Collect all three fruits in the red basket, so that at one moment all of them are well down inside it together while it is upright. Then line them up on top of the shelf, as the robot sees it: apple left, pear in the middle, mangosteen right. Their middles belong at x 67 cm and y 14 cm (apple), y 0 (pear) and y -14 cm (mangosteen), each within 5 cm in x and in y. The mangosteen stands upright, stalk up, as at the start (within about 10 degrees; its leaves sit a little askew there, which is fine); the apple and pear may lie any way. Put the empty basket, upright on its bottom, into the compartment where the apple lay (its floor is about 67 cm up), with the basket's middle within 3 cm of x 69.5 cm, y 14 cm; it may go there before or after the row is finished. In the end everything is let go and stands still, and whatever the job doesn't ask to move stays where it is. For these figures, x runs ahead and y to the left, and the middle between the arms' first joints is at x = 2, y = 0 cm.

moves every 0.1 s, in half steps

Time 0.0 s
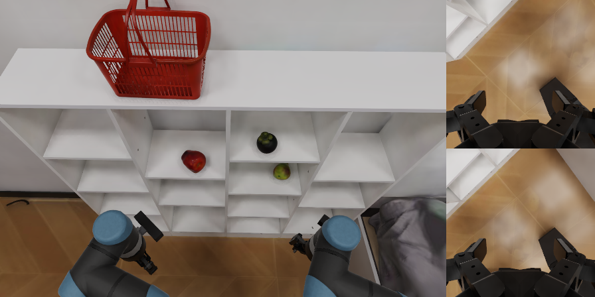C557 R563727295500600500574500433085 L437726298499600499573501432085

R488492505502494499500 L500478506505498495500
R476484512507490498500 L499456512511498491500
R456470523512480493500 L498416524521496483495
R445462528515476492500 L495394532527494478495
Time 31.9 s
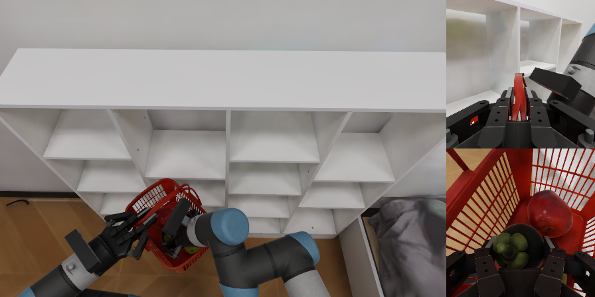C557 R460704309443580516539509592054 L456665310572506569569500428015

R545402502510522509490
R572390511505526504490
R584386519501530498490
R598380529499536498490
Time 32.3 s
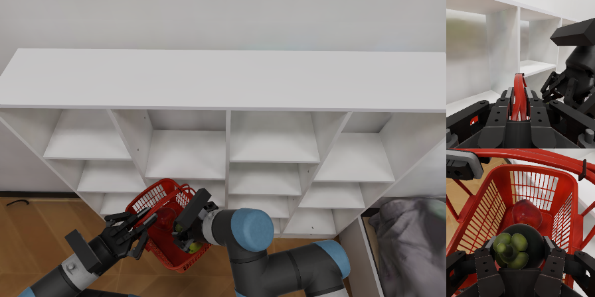C557 R471685310444578528552507585054 L456665310572506569569500428015

R599378533500540500490
R601374540501542502490
R598374543501544502490
R598376552501544502490
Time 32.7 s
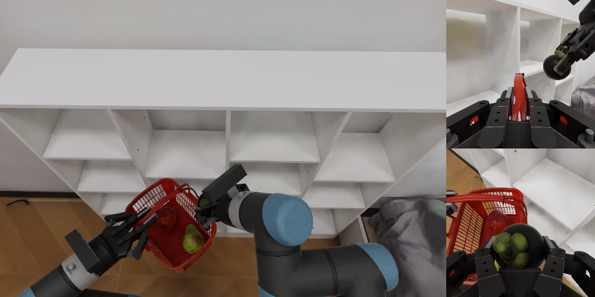C557 R489663317453578542572507569054 L456665310572506569569500428015

R595378555503542503490
R593380563505540505490
R590380566505538505490
R590382574505536505490
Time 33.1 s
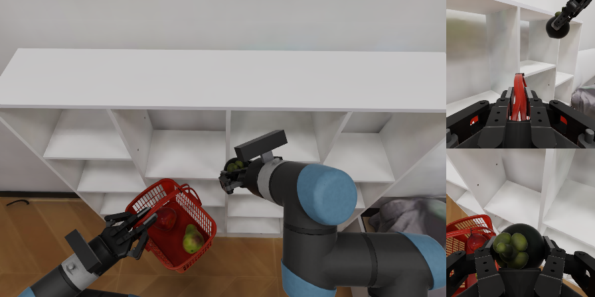C557 R508638329464575556589509546054 L456665310572506569569500428015

R587384578505534504490
R584390587505532504490
R582394593505532504490
R578412600505528504490
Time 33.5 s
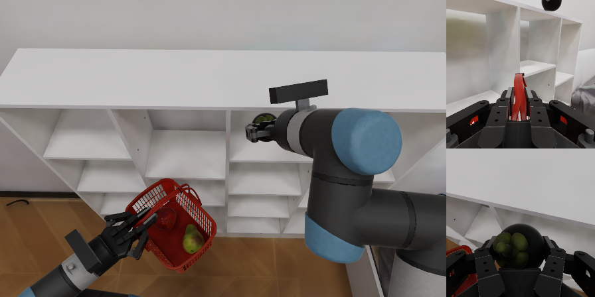C557 R523617345474572565596510527054 L456665310572506569569500428015

R573428605503526503490
R562460608499520502490
R555480610498516501490
R542506590498512501490
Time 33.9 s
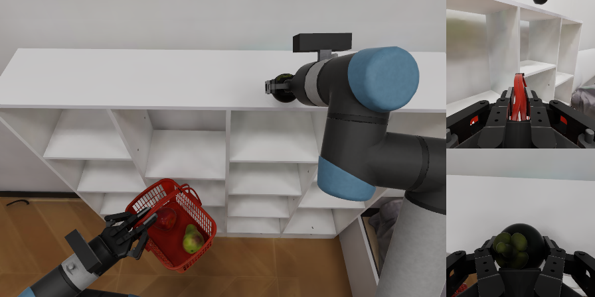C557 R533610364481571568598511516054 L456665310572506569569500428015

R532516573496508501490
R520522547496506499490
R515520535
R510514517498502499525
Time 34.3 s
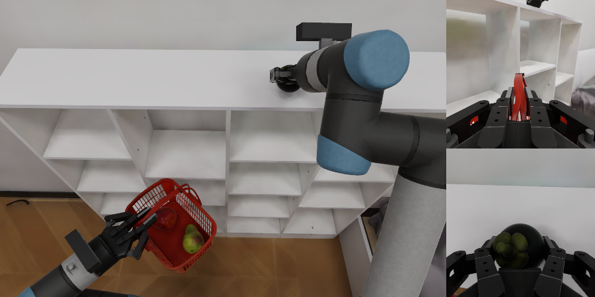C557 R536612372484573567599511513054 L456665310572506569569500428015

R506506510498502499525
R503502505500500500525
R503502503500500500520
R502500501500500500508
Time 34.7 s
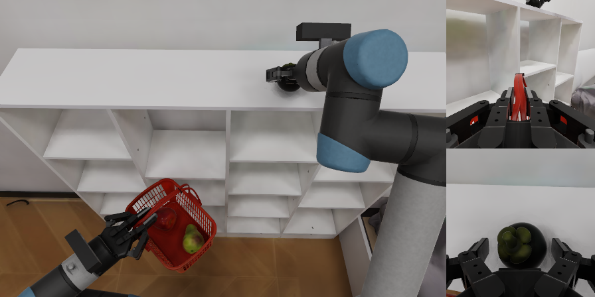C557 R537614373484573566599511513079 L456665310572506569569500428015

R502498501
hold
hold
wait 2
R498498479500498500500
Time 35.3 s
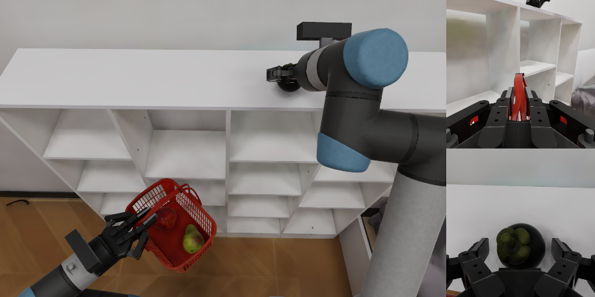C557 R537613373484573566599511512079 L456665310572506569569500428015

R495496457501496498500
R483498425504490495500
R473500410505486491500
R454516396507480489500
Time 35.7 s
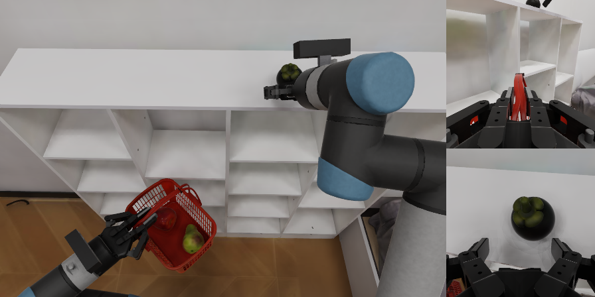C557 R535614363483573566598508517079 L456665310572506569569500428015

R441526397507474489500
R425550396509466490500
R418560399511462491500
R410576403513458489500
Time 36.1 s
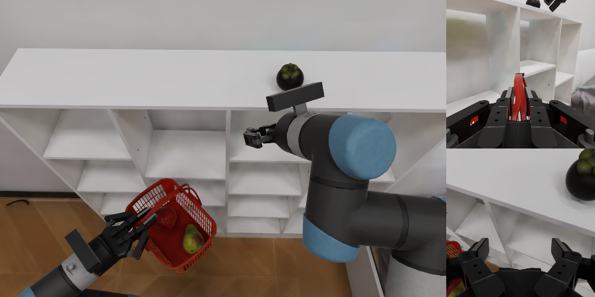C557 R521625343473571565592499539079 L456665310572506569569500428015

R409578407513456489500
R407586414511456489500
R408588419511456489500
R409594425511454489500
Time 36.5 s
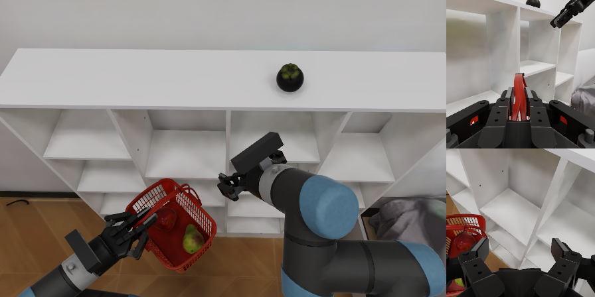C557 R504641328460569561577489562079 L456665310572506569569500428015

R410598428511454489500
R410604434511454489500
R413606439511456489500
R414610450511458489500
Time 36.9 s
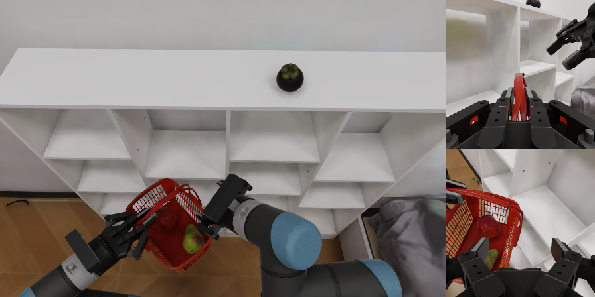C557 R488661316449568552555480581079 L456665310572506569569500428015

R417614456511460491500
R425608469509464490500
R436598476508470492500
R454570487505480495500
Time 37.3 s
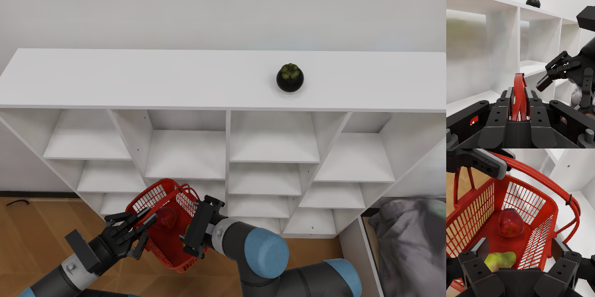C557 R476678311443569545537473589079 L456665310572506569569500428015

R467552491505486497500
R485524496502492499500
R492512498
hold
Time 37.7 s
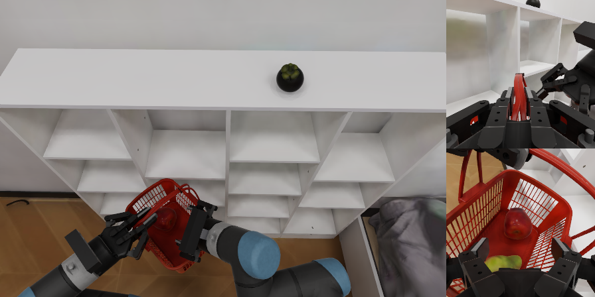C557 R472684311441568543531471590079 L456665310572506569569500428015

hold
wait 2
R484514506499496496500
R469528514500490494500
R450550524501480490500
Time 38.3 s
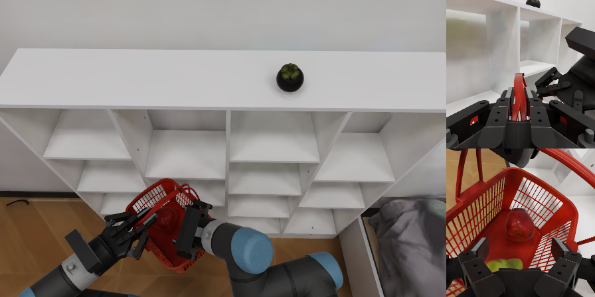C557 R468688312441570540527470592079 L456665310572506569569500428015

R444558530503476490500
R444570530508472494500
R451574528510472501500
R457570528507488506500
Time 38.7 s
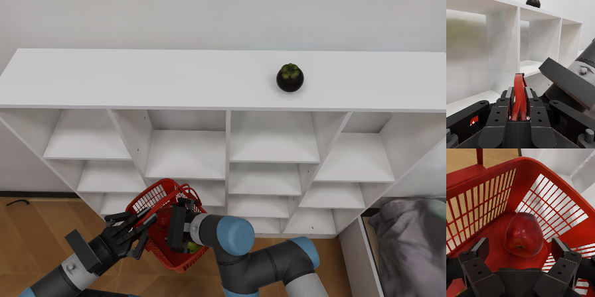C557 R460699317438571534512466593079 L456665310572506569569500428015

R460562531500504506500
R467552530495522505500
R471546529493528504500
R479532523491528504500
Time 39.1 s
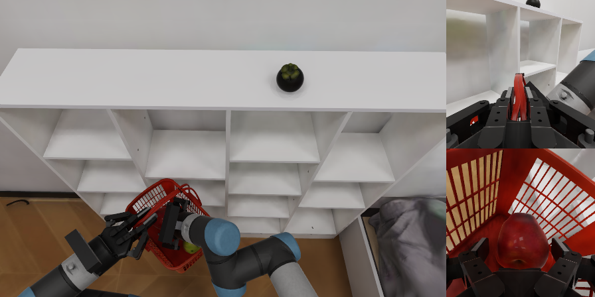C557 R453710323439569539523468592079 L456665310572506569569500428015

R485524519493522504500
R493512509495512503460
R496506505499506502460
R499502502500500500460
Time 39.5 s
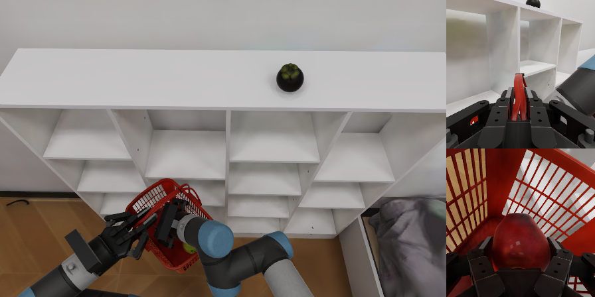C557 R451712325441569542531471591065 L456665310572506569569500428015

R499502502500500500460
R500504500500500500460
R500502500500500500460
R500502500500500500460
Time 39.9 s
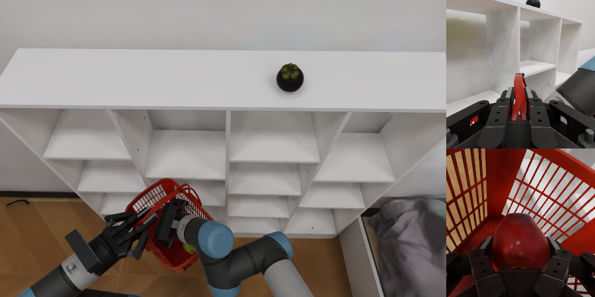C557 R451712325441569542530471591063 L456665310572506569569500428015

hold
hold
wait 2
R509490490501490498490
R518478480503480497490
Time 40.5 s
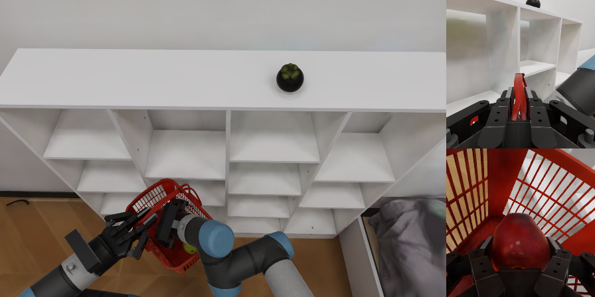C557 R452712324440569540527471592063 L456665310572506569569500428015

R526462472505476495490
R526454472507478498490
R531440471507484498490
R535430470505488497490
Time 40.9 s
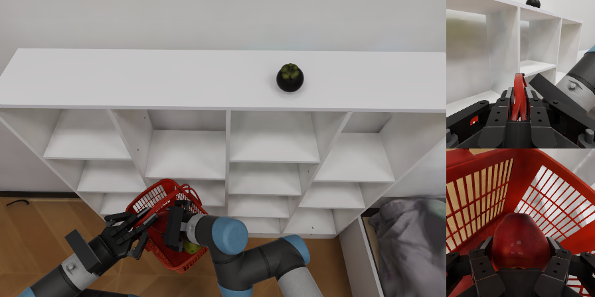C557 R457704318437570534514468594063 L456665310572506569569500428015

R541416472502504494490
R544410477496516491490
R556400476496526493490
R568394473497528497490
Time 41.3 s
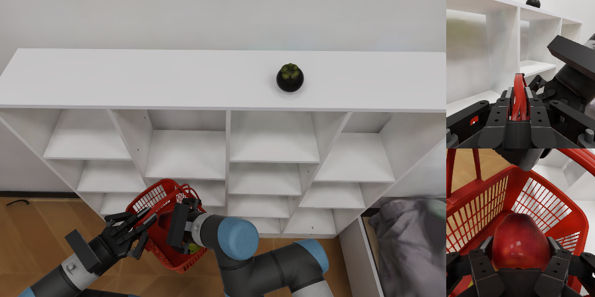C557 R466689314444574538522469593063 L456665310572506569569500428015

R583382471499530504490
R588372474498528506490
R574374489502526507490
R553382502504522507490
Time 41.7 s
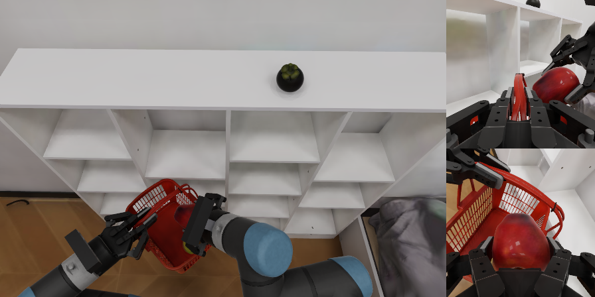C557 R479670310448573545537471588063 L456665310572506569569500428015

R525384530508524510490
R512378549508526510490
R491374572509528511490
R484372581511528511490
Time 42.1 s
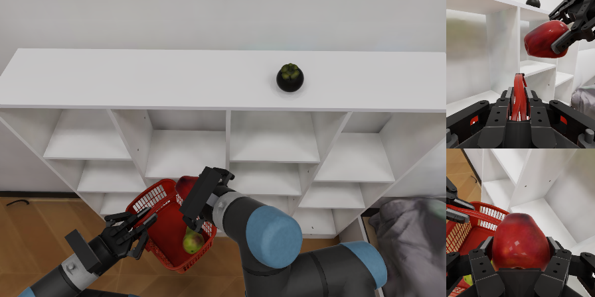C557 R482649319452567556552470580063 L456665310572506569569500428015

R473372590511526511490
R473374592511524511490
R467380599509522511490
R464384600509520511490
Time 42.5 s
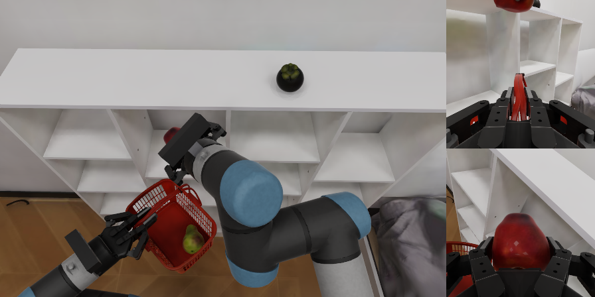C557 R476623338458559569567469567063 L456665310572506569569500428015

R463400606508520508490
R464416608507518506490
R468448609502518501490
R471470606501516498490
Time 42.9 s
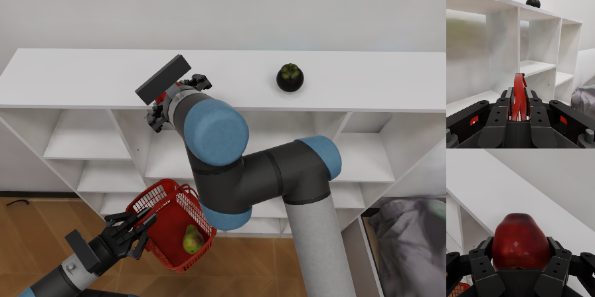C557 R470610356464555575575469559063 L456665310572506569569500428015

R478496587499512498490
R483508570499510498490
R490514545499506498490
R492514531
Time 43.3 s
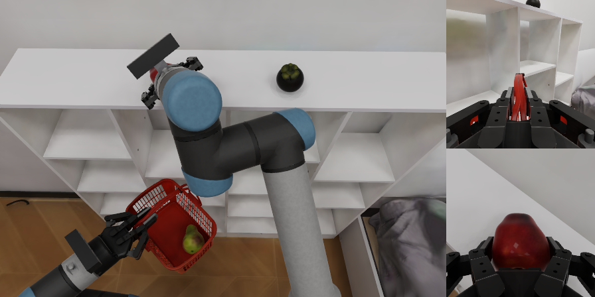C557 R467611370471557577578468554063 L456665310572506569569500428015

R496508514500502500514
R498502506500502500512
R500498500500502500512
R498498499500500500508
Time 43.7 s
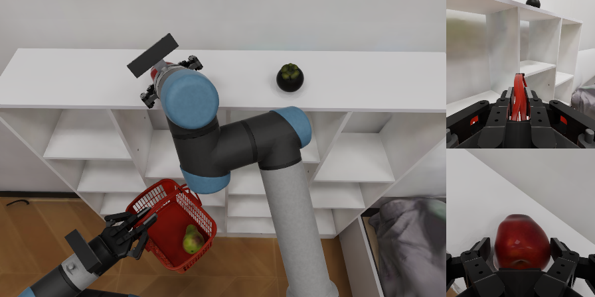C557 R467612372472557577579468553075 L456665310572506569569500428015

hold
hold
hold
hold
R511498476498502499500
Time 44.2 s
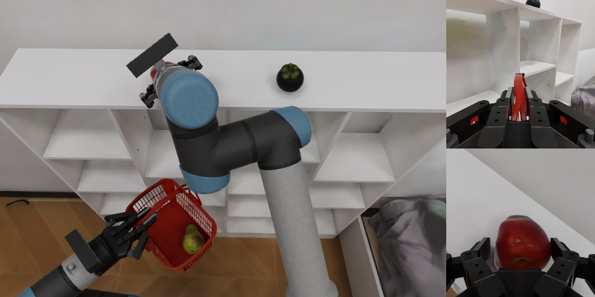C557 R466612372472557577579468553075 L456665310572506569569500428015

R518498455
R530506419491506495500
R536512398487506494500
R535526396481516503500
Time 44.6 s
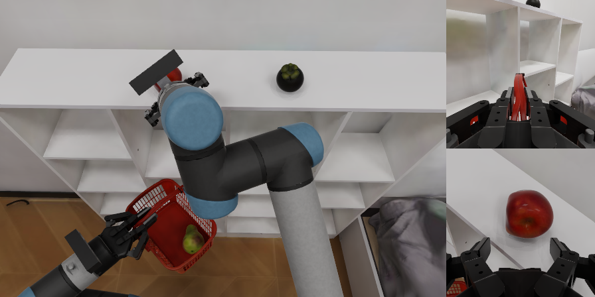C557 R472614358476563574580470552075 L456665310572506569569500428015

R530534407478524513500
R521538425474546534500
R517536432470562548500
R513536439468580564500
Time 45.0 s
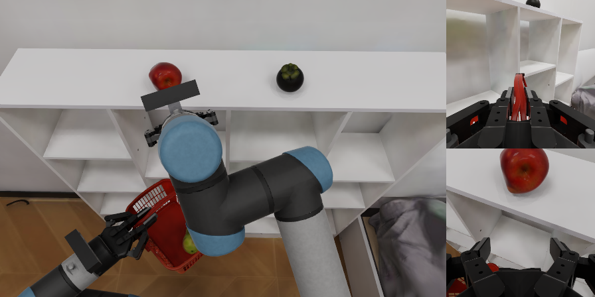C557 R475622345482571568596498528075 L456665310572506569569500428015

R513540437467588568500
R513544439466594570500
R513546439467596568500
R512548441470598564500
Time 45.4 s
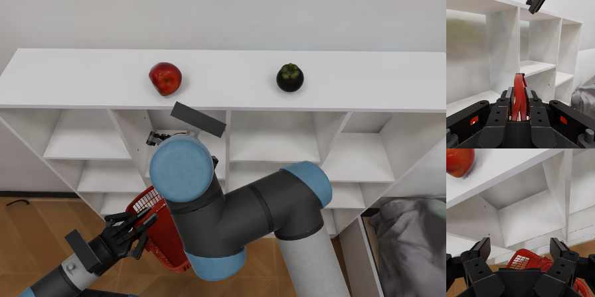C557 R477631334488579560586539466075 L456665310572506569569500428015

R512550441473600561500
R512550441474602557500
R510550442476604558500
R510552442477606554500
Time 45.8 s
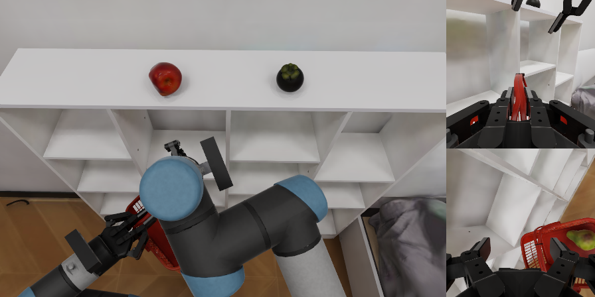C557 R479641324495585552528551419075 L456665310572506569569500428015

R507554444479608552500
R507554446480610549500
R506554448483612545500
R506554450485608539500
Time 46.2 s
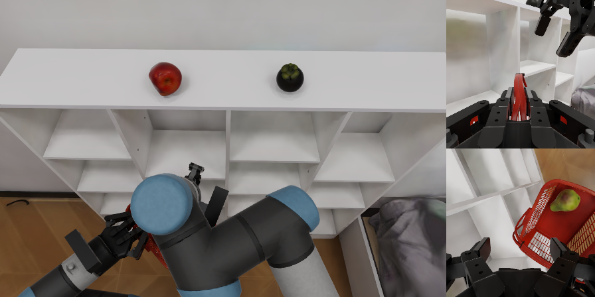C557 R479651314502591542453538420075 L456665310572506569569500428015

R503556451486606538500
R499558452487586525500
R497560451487572517500
R490574447484542504500
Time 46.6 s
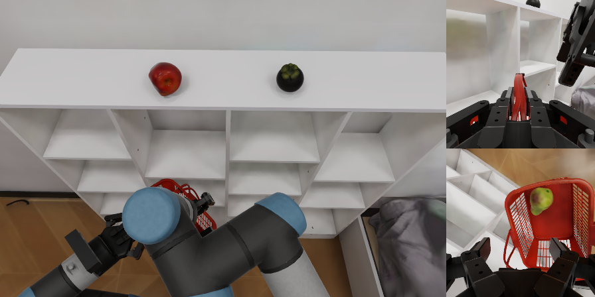C557 R478662306508595531414522454075 L456665310572506569569500428015

R484584444480526497500
R482574452481508493500
R485554465487506494500
R492528483494504498500
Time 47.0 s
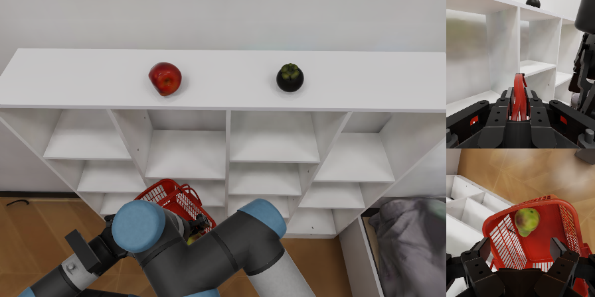C557 R476674298513597521411521459075 L456665310572506569569500428015

R498512493
hold
hold
hold
R503522505
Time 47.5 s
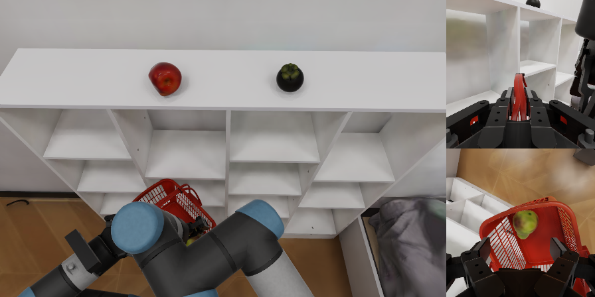C557 R475676298513597520411520460075 L456665310572506569569500428015

R504542509499500504500
R506566516499502504500
R507576521498504506500
R504584524499506502500
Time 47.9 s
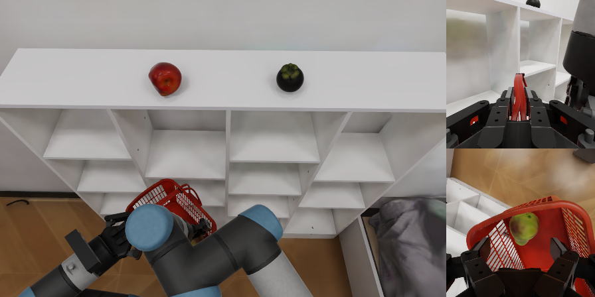C557 R476688301511597519410518461075 L456665310572506569569500428015

R501586525498508499500
R498584522499510498500
R499584520499514496500
R500572515501514496500
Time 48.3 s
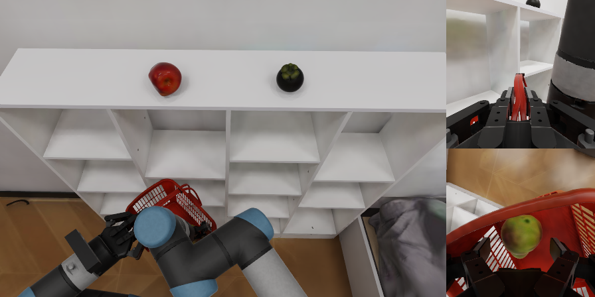C557 R476703305514597517408519467075 L456665310572506569569500428015

R503562511503512497500
R504544507502508499500
R503534505502506499500
R501516502502504499460
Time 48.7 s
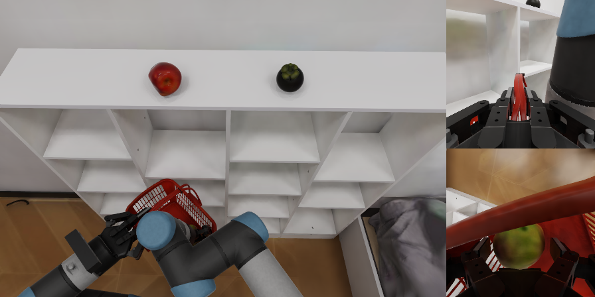C557 R476711306516597518406521472075 L456665310572506569569500428015

R501510502501502498460
R501502502500500500460
R499502502500500500460
R500500500500500500460
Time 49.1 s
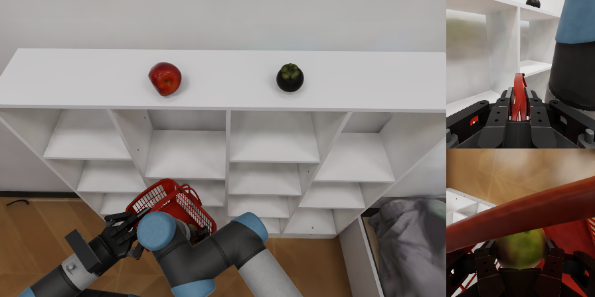C557 R476712306516597518406521472053 L456665310572506569569500428015

R500500500500500500460
R500500500500500500460
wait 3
R500478500502498501490
R500458500
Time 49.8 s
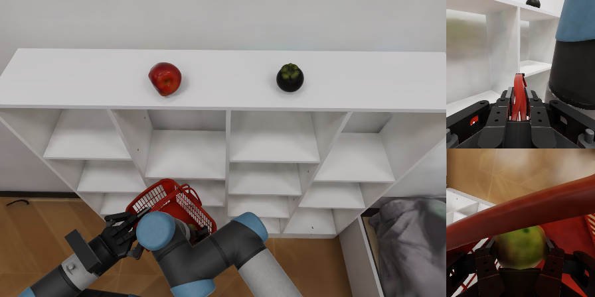C557 R476710306516597518406521472053 L456665310572506569569500428015

R502428501505496504490
R504414501505496504490
R512398503509494505490
R517392505511496505490
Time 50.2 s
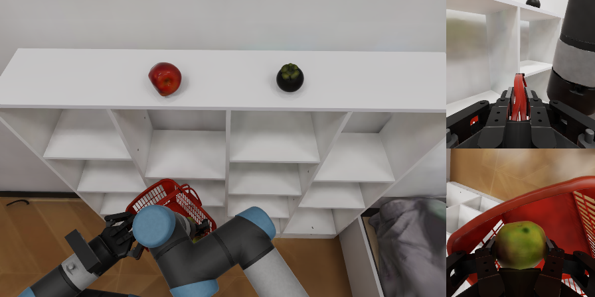C557 R477695306514596523407520470053 L456665310572506569569500428015

R529382508515496506490
R537376510517496507490
R547368519521494506490
R551362526525496507490
